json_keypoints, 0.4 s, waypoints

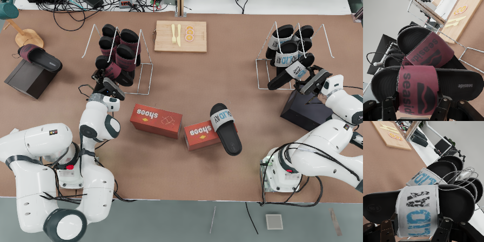R 409 -597 206, 84 27 -46, 53 -53 65, 63. L 383 347 214, 95 -2 -32, -29 -49 -82, 63. Camera -167 -11 1108, 33 0 -95, 1 -100 1
{"right": {"points": [307.7, -630.1, 261.4, 386.6, -575.0, 178.4, 431.1, -619.5, 233.0]}, "left": {"points": [269.5, 349.2, 251.9, 371.4, 326.6, 179.7, 395.1, 367.3, 247.5]}}

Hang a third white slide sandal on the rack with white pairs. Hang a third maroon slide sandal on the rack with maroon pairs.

{"right": {"points": [330.2, -628.0, 253.9, 425.1, -588.9, 187.8, 446.1, -610.9, 219.5]}, "left": {"points": [292.3, 359.9, 258.6, 395.5, 342.3, 196.0, 411.4, 360.6, 232.4]}}
